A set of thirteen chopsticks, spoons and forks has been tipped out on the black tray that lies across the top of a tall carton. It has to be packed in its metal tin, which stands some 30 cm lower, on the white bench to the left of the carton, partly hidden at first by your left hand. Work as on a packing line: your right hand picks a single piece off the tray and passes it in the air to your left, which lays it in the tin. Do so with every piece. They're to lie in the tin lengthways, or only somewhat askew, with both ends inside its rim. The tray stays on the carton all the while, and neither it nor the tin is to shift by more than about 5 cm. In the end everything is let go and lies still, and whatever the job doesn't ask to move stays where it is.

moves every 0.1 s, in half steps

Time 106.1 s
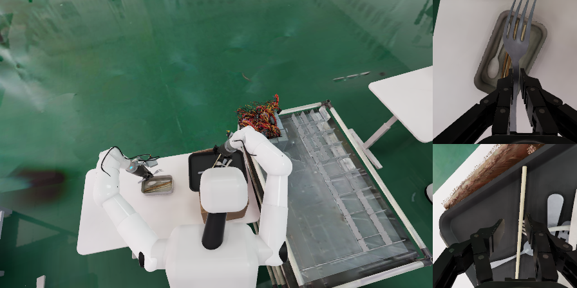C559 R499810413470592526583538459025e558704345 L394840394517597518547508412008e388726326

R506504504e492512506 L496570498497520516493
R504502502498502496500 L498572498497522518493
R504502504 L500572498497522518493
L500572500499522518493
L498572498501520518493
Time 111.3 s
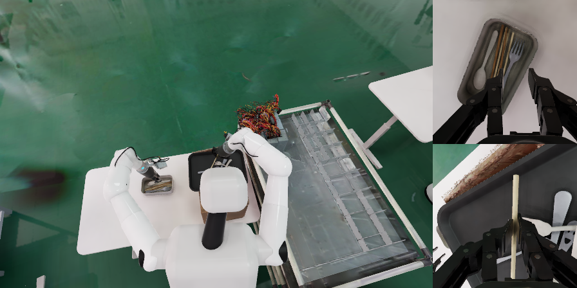C559 R495810412468591527586540468004e561711347 L405847394518598513553502415029e393730331

R456440494515474511497e538500492 L548408501497472474500
R455456490514476509497 L546420501497474478500
R455464490514478507497 L546432503497478480500
R462468496512482507497 L540446500497484484500e494490494
R460470496512482507497 L540446500495482482500
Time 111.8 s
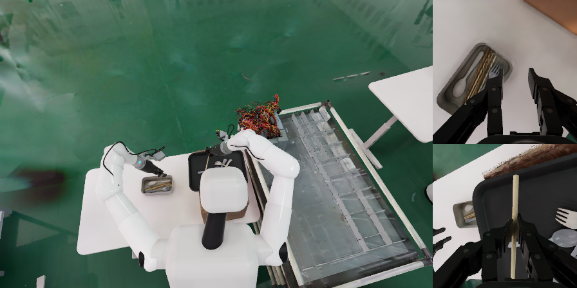C559 R484800410456585529587548491004e567711345 L416829394532594515569488428029e390724328

R454468493512482509497 L544444498495482480500
R458474492510484507497 L542452502497484482500
R460478494510484507497 L544450502495484482500
R452476491512480509497 L548446499493482480500
R460480492510484507497 L546452503495486482500
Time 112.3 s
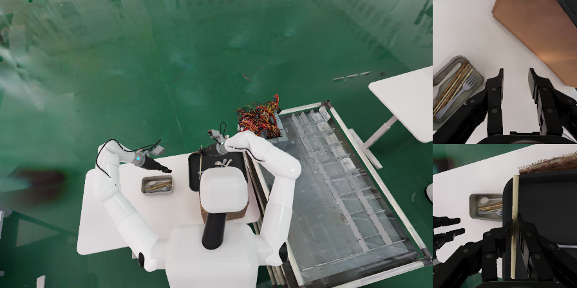C559 R473794408446579529584553510004e568712345 L426817394545588517576472441029e389721326

R468484492508488506497 L546454501495486482500
R468484494508488506497 L550450499493482480500e492486492
R476488497506492504497 L546454501495488482500
R488492497 L544458500493486482500
R496496500 L554454499489484479500
